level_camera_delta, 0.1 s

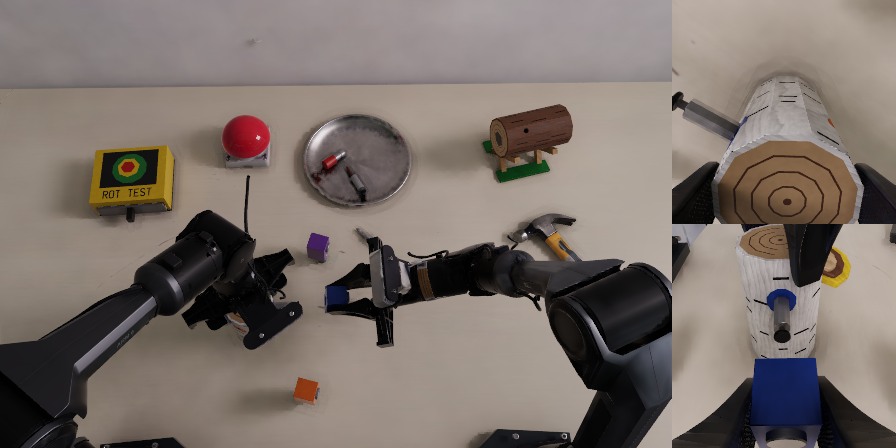R -3 781 243, -91 41 -6, -7 1 100, 28. L -133 761 230, 0 100 1, -83 0 -56, 70. Camera 876, 0 90 43, 100 0 0

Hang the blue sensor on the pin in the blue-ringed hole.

R495504498500499501489 L504500501500501499480
